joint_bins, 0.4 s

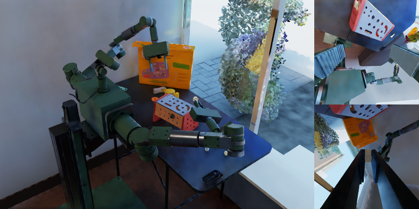R joints 18 38 -37 -106 53 -34 -123, 465 -196 278, 33 94 2, -89 30 33, 12. L joints -13 70 -30 -78 -122 100 -110, 450 143 354, -20 -53 -83, 63 -72 31, 86. Camera -584 -1270 1287, 48 67 -56, 81 -59 0

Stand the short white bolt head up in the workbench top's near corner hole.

128 128 128 128 128 128 128 0 188 188 120 193 90 54 121 255
